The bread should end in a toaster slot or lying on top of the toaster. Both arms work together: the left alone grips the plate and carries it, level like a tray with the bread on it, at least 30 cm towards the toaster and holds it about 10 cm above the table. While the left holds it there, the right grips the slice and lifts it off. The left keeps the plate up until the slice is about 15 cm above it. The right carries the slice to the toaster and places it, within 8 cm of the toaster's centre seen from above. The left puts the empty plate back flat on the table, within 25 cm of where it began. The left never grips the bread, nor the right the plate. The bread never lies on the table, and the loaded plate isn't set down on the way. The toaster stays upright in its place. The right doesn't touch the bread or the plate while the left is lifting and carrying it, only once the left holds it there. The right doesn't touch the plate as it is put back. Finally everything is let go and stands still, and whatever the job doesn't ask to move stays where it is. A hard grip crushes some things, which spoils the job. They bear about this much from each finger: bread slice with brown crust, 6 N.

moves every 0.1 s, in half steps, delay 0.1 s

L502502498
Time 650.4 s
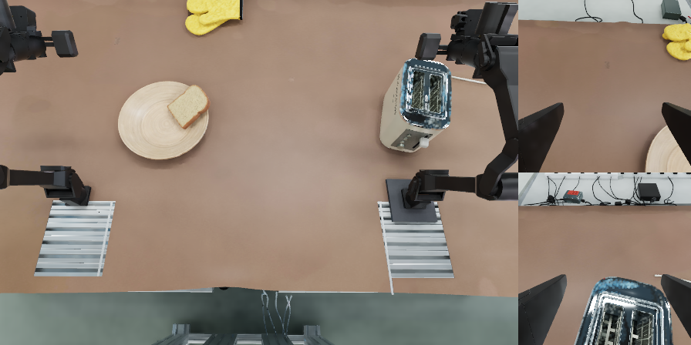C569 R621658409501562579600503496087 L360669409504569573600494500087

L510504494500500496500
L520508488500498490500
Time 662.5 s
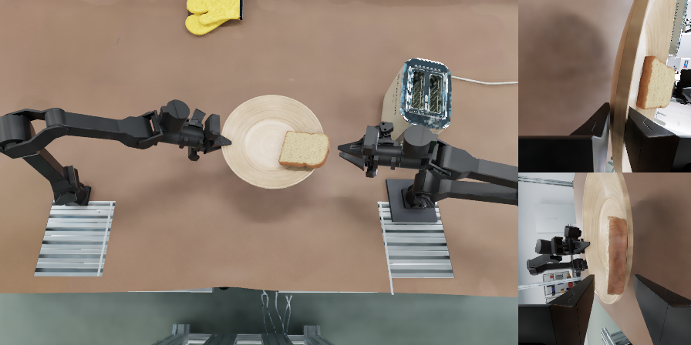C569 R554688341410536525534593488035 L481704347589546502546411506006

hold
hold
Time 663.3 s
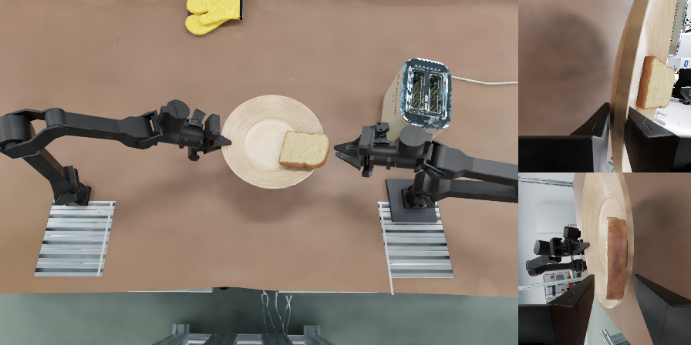C569 R551689342410536525534593489035 L481704347589546502546411506006

R488508504
R490504502
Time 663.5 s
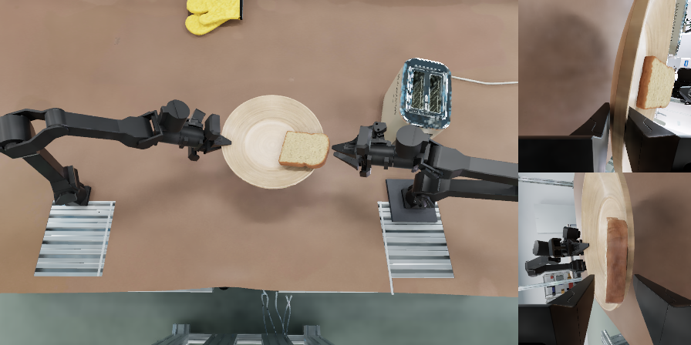C569 R550690343410536525534593489035 L481704347589546502546411506006

R492504502
R492504502
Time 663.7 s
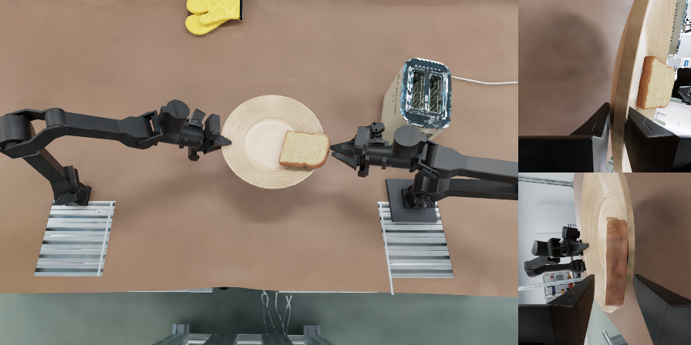C569 R549691343410536525534593489035 L481704347589546502546411506006

R490502504
R490502504
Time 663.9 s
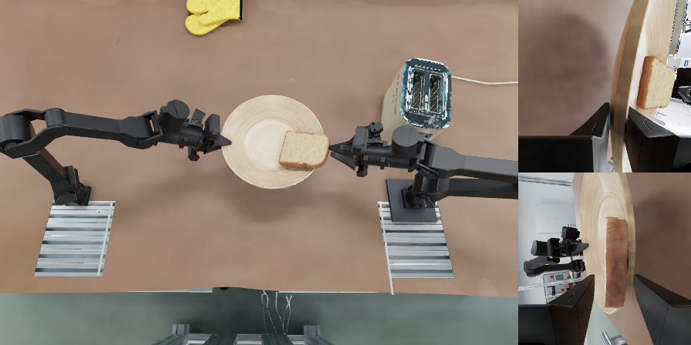C569 R548691343410536525534593489035 L481704347589546502546411506006

R492502504
R492502502
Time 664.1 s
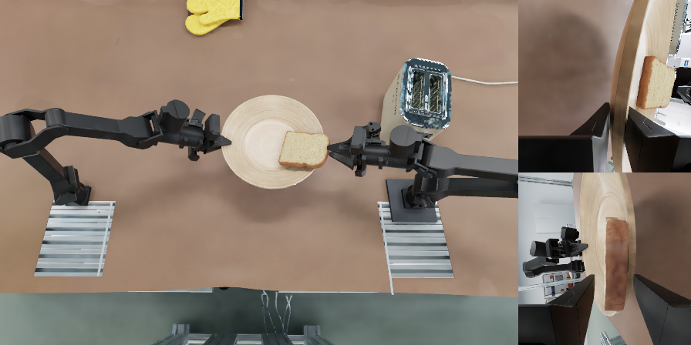C569 R547692343410536525534593489035 L481704347589546502546411506006

R492502502
R492504502
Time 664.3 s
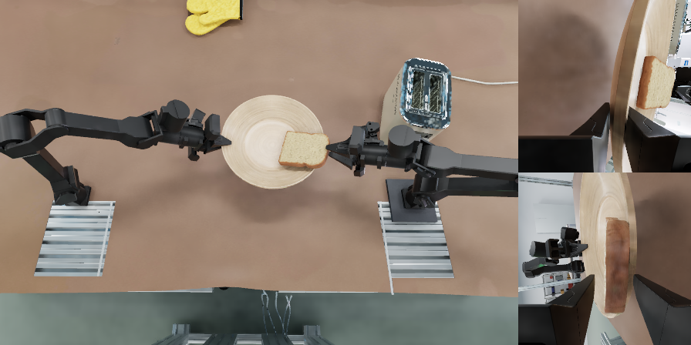C569 R546692344410536525534593489035 L481704347589546502546411506006

R492502502
R492502504
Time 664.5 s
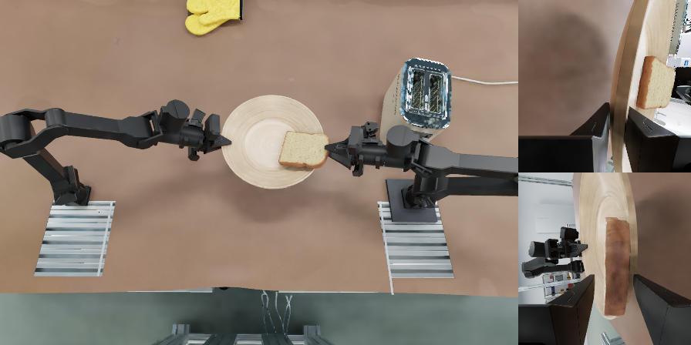C569 R546692344410536525534593489035 L481704347589546502546411506006

R490502502
R490502502
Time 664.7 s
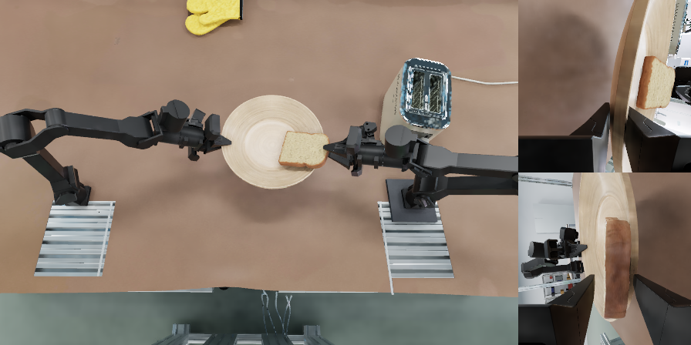C569 R545693344410536525534593489035 L481704347589546502546411506006

R494500502500498500480
R498498502500500500480
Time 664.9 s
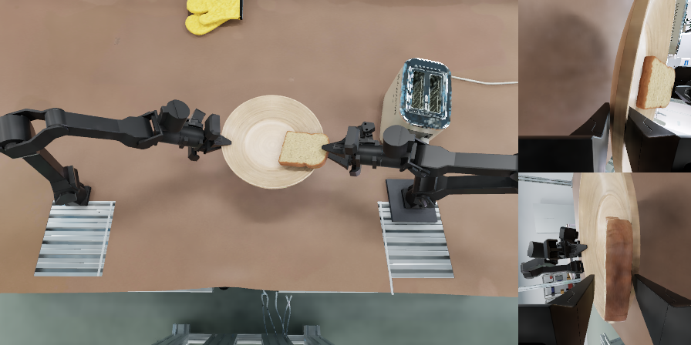C569 R544693344410536525534593489029 L481704347589546502546411506006

R500498500502500500491
hold
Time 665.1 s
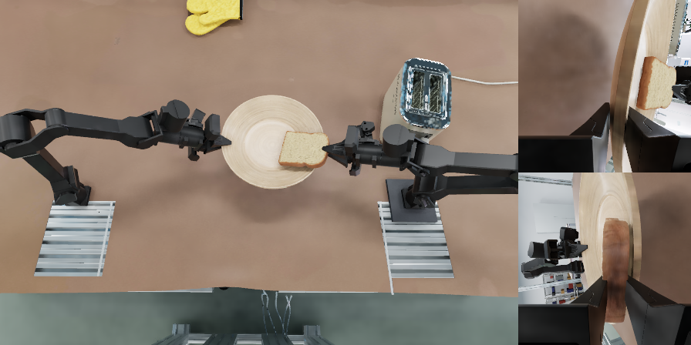C569 R544693344410536525534593488014 L481704347589546502546411506006

hold
hold
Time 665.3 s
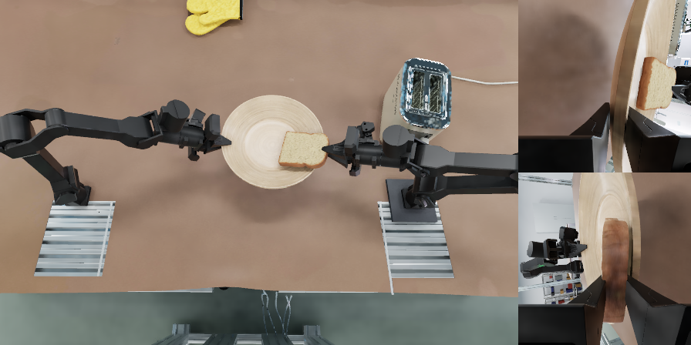C569 R544693344410536525534593489015 L481704347589546502546411506006

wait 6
R498480506500502504500
R496434520502506508500
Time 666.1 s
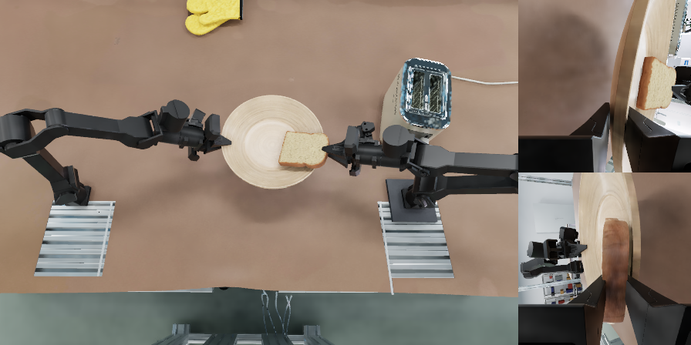C569 R544692344410536525534593489015 L481704347589546502546411506006

R498376536504512514500
R510336542506514520500
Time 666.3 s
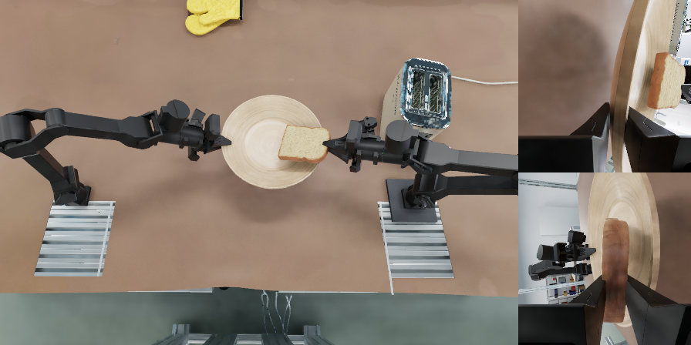C569 R543684347410532528531595489015 L481704347589546502546411506006

R526328536508514520500
R536352524506514518500
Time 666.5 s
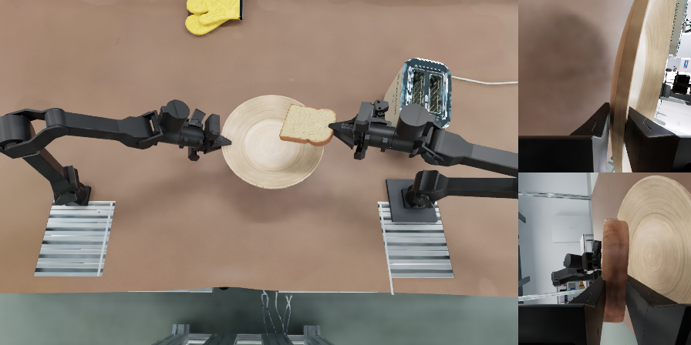C569 R545667351409525534523597490015 L481704347589546502546411506006

R530402510504510512500
R516460504502504504500
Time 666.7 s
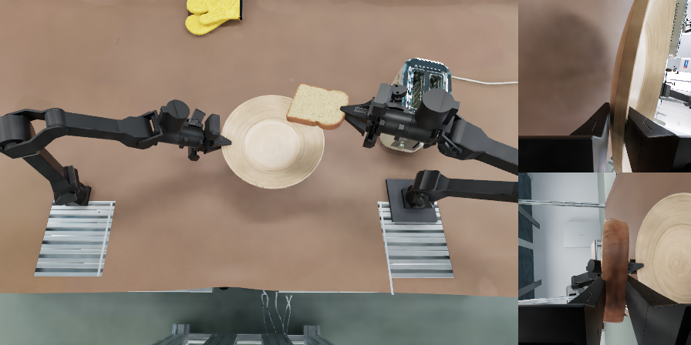C569 R548654353409519538517598491015 L481704347589546502546411506006

R504492502
hold
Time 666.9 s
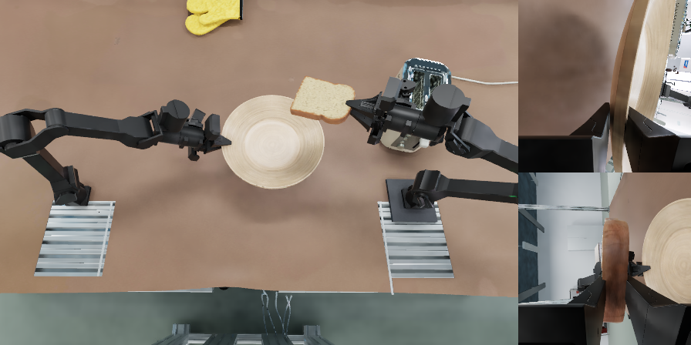C569 R550651354410518539516598491015 L481704347589546502546411506006

hold
hold
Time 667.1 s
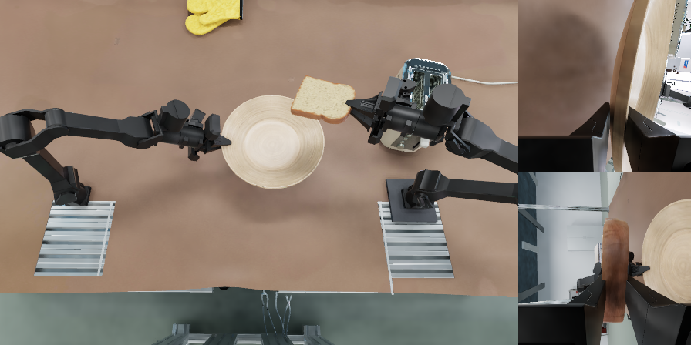C569 R550651354410518539516598491015 L481704347589546502546411506006

hold
R504500504500502500500
R518504520500510500500
R536510538498520500500
R555516555498530498500
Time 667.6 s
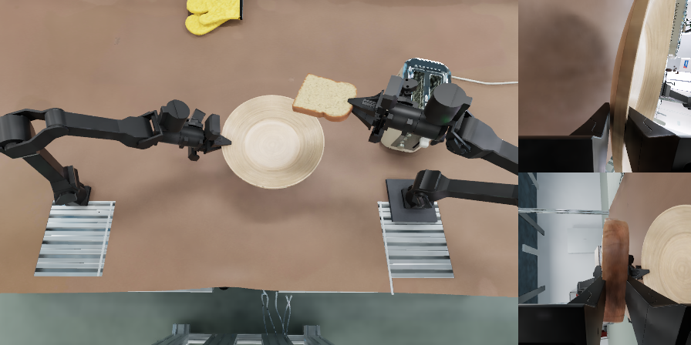C569 R552651356411518543516598491015 L481704347589546502546411506006

R577518565496538496500
R595522569496544496500
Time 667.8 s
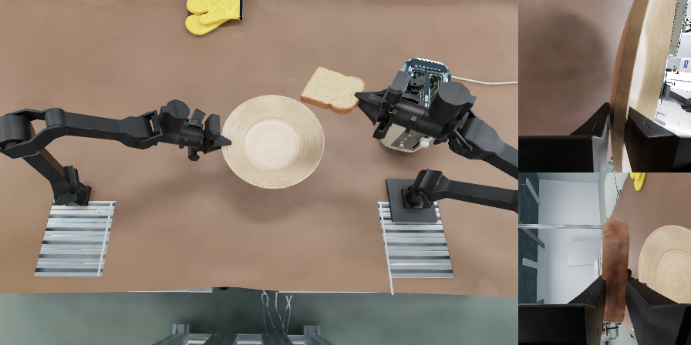C569 R559652362417519552515598488015 L481704347589546502546411506006

R609526567496548498500
R619528563496554498500
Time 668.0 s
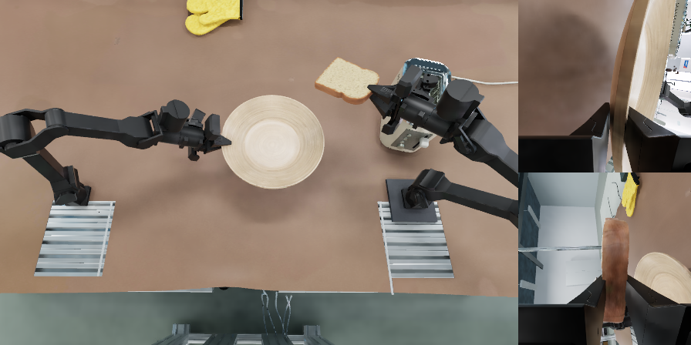C569 R569654369427521565514598484015 L481704347589546502546411506006

R627530551494556498500
R632534537494556498500
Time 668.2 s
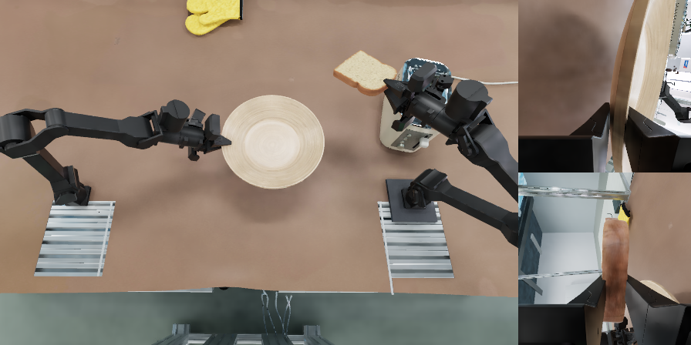C569 R582657375441522577511597481015 L481704347589546502546411506006

R632534525494558498500
R624534511494556498500
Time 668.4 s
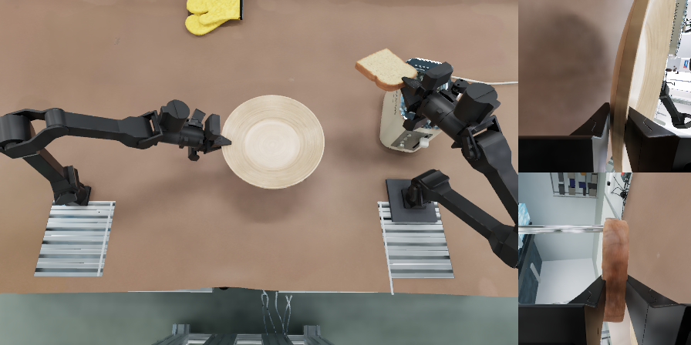C569 R596660378457524587508597477015 L481704347589546502546411506006

R616532499494552500500
R604530491494548500500
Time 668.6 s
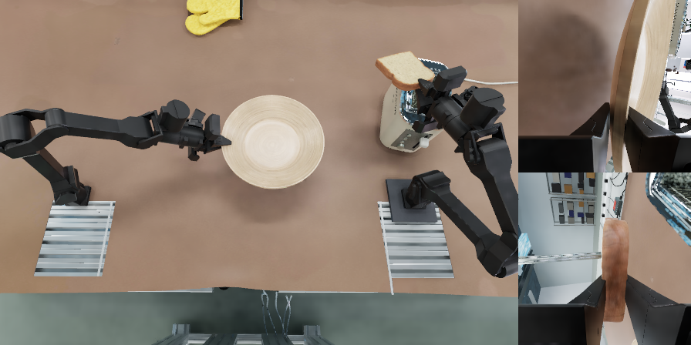C569 R609663379475526593504596474015 L481704347589546502546411506006

R586528487496540500500
R570522485498534500500
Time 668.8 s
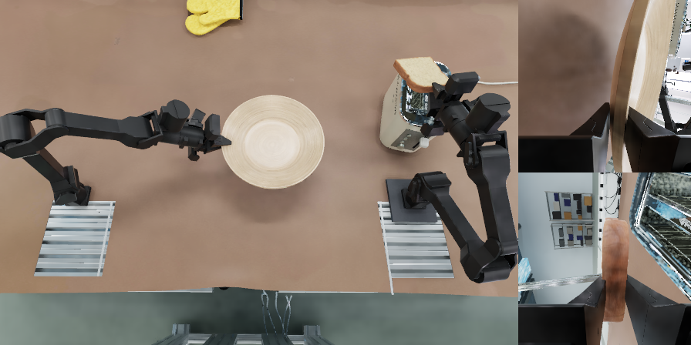C569 R619666377490528596499596472015 L481704347589546502546411506006

R552516487498526500500
R528510490498514500500
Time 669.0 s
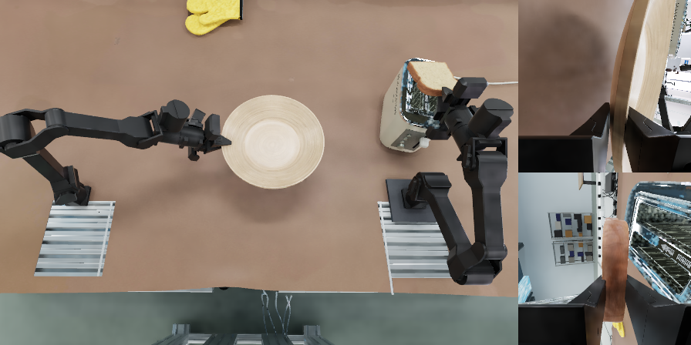C569 R626668375501527596496596473015 L481704347589546502546411506006

R512504496
hold
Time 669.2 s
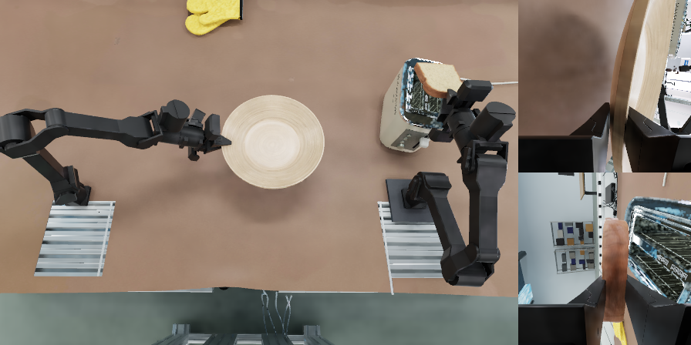C569 R629668374505527596495596473015 L481704347589546502546411506006

hold
hold
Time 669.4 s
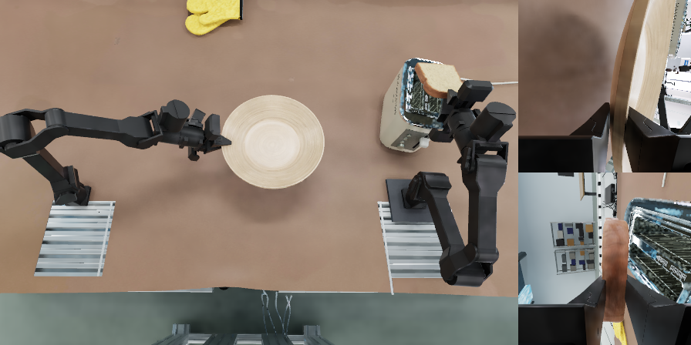C569 R629668374505527596495596473015 L481704347589546502546411506006

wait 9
L492500506500498500494
L470502518500488502494
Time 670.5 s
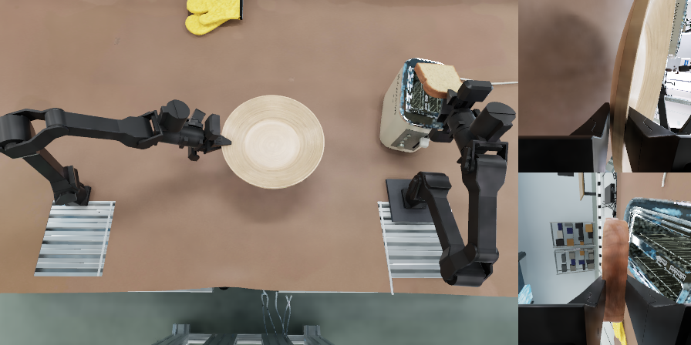C569 R629668374505527596495596473015 L481704347589546502546411506006

L436506533498474502494
L405512547498462504494
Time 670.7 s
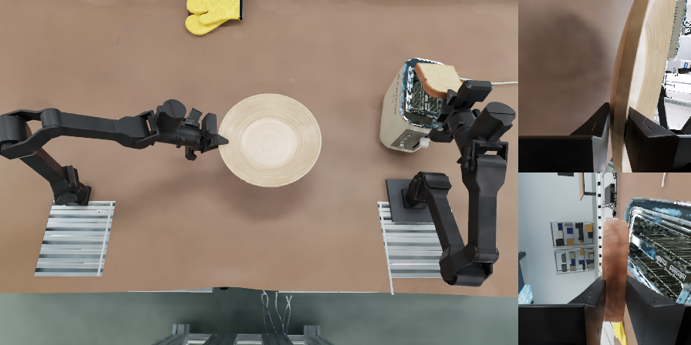C569 R629668374505527596495596473015 L477704349588546506546411508006

L377520557496454504494
L359526557498448502494
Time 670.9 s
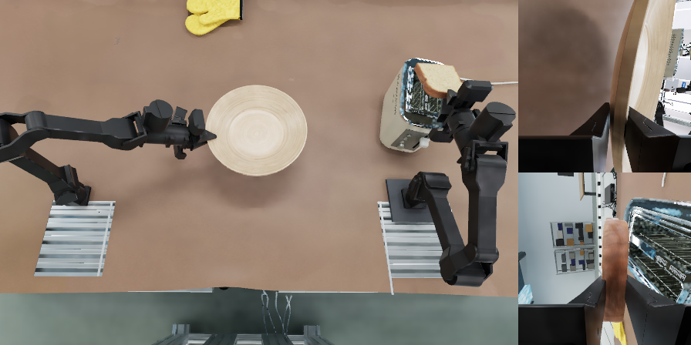C569 R629668374505527596495596473015 L467705354586547518545412515006

L347538552498444500494
L344546542498442500494
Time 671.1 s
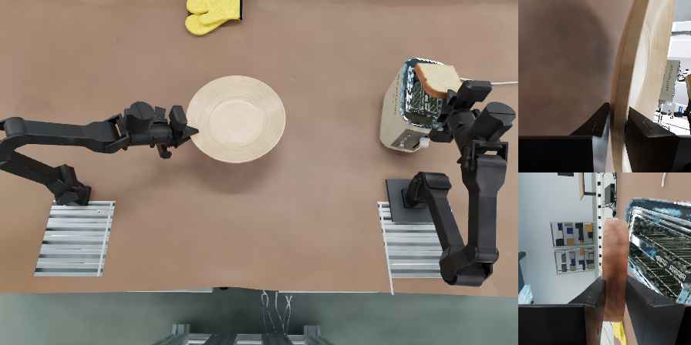C569 R629668374505527596495596473015 L453707360581548534543412523006

L348550534498444498494
L360550525500450498494
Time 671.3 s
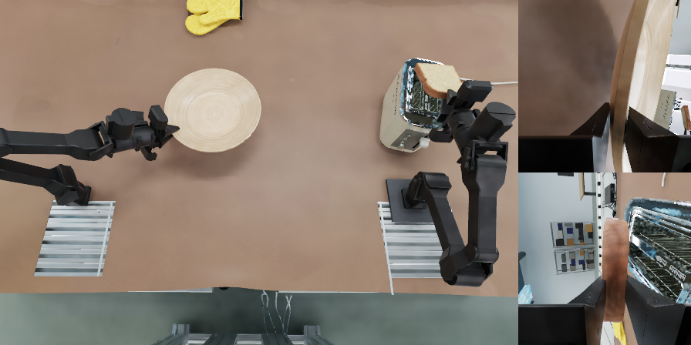C569 R629668374505527596495596473015 L437711365573548549537412531006

L380546519500456498494
L410538511500466498494
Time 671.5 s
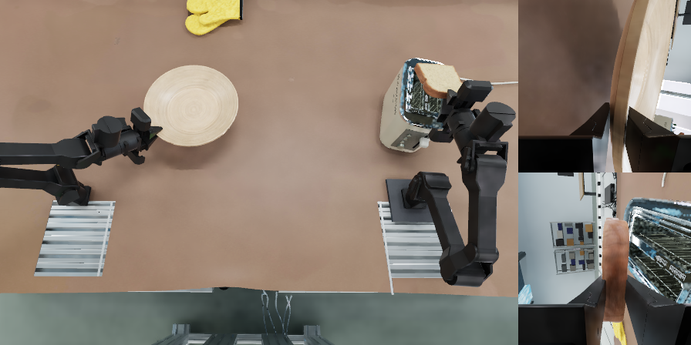C569 R629668374505527596495596473015 L424716368564547561531412536006

L446524505500480498494
L478510502500492498494
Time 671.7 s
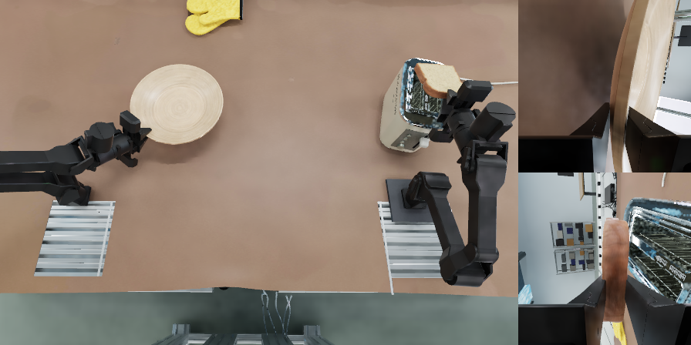C569 R629668374505527596495596473015 L416719369557547567527412539006

L496502502
hold
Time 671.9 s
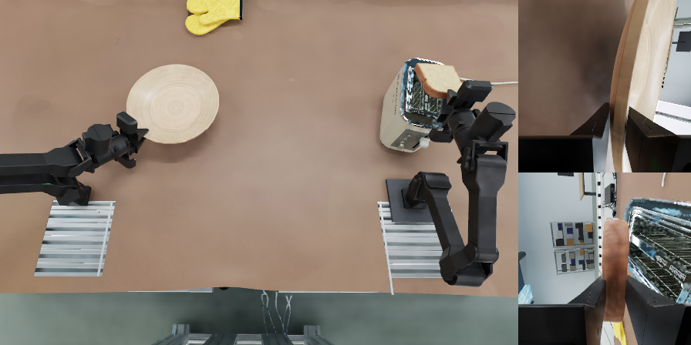C569 R629668374505527596495596473015 L414720369556546568525411539006

hold
hold
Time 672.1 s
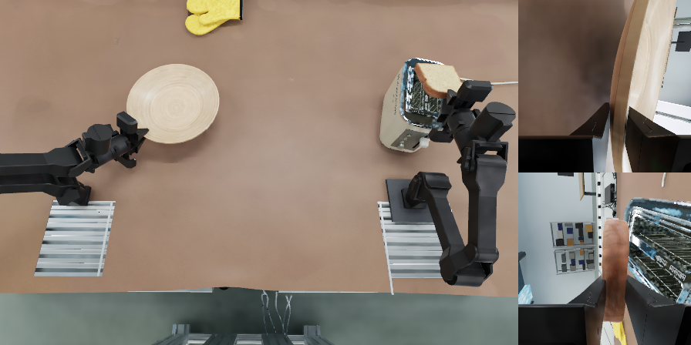C569 R629668374505527596495596473015 L415720369557546568525411539006

hold
R500512500 L496506498498500504494
R498520500502500500500 L494510494496500504494
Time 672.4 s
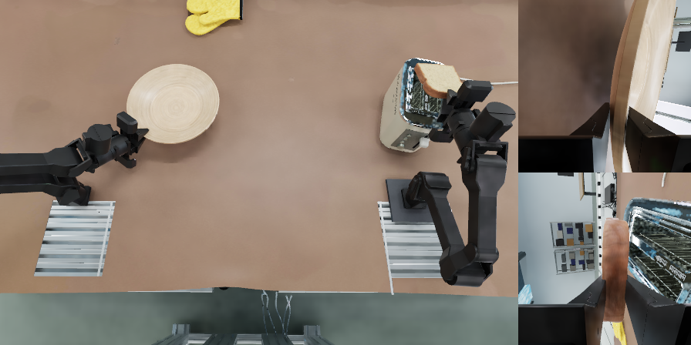C569 R629668374505527596495596473015 L414720369556546568525412539006

R500520500 L494510496496500504494
R502516500504502500500 L496508496496500504494
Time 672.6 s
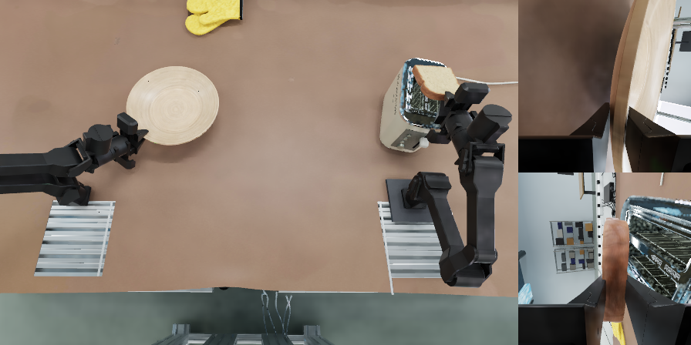C569 R628671374505527596495596473015 L414721368556548568527413540006

R502516500 L496508494496500504494
R500518500504500500500 L494508494496500502494
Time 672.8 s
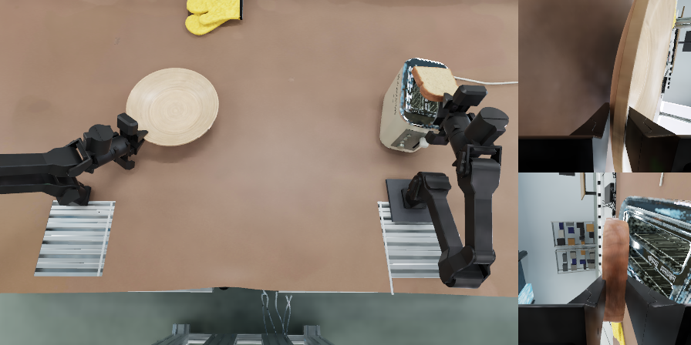C569 R628672374505526597495597475015 L413722368555550567528414541006

R500512500 L496506496
R500510500 L496508498496500502494
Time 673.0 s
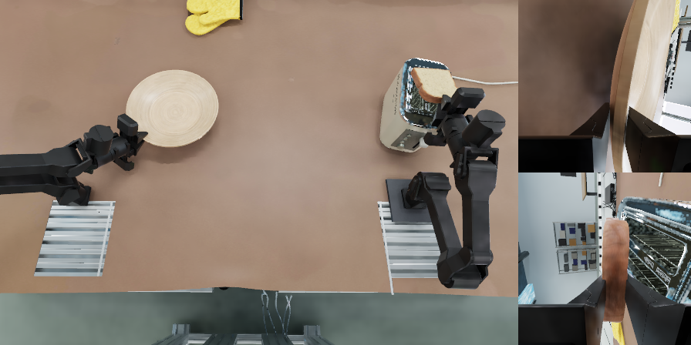C569 R628674374505525597495597476015 L413722367555551566529414542006

R500510500502500500500 L496508496
R500512500 L496506498496500502494
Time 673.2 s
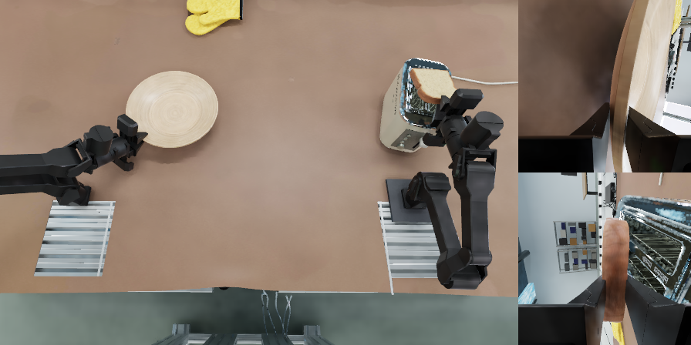C569 R628675374505524597495597476015 L413723367554552566530415543006

R500512500504500500500 L496506496
R500508500 L498504498498500502494
